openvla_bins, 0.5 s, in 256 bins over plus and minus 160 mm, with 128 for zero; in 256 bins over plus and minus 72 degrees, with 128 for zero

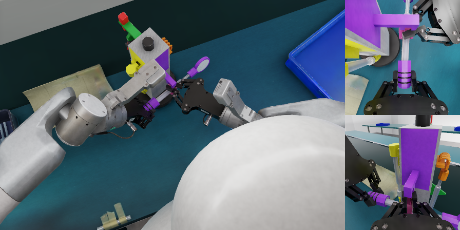R 0 -68 926, -88 -44 17, 47 -85 24, 8. L -63 -15 933, 40 -10 91, 67 71 -21, 22. Camera 1034, 0 -27 -96

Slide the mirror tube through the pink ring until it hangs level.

128 129 128 128 128 128 79 128 128 128 128 128 128 128
